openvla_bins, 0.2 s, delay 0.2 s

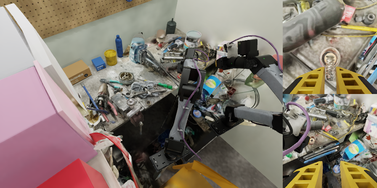R 449 -180 839, -17 -21 96, 98 -17 13, 22. L 297 -164 1052, 13 3 99, 97 20 -14, 12. Camera 827, 0 -58 -81

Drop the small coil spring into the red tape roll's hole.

128 128 128 128 128 128 62 128 134 136 127 128 128 0
